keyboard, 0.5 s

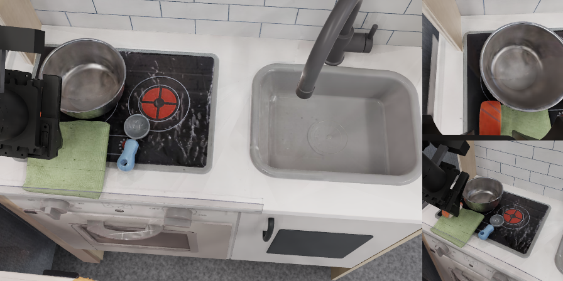R -233 581 254, 9 85 52, 99 -2 -13, 53. Camera 675, 0 91 40, 100 0 0

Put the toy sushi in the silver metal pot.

> a1 f1
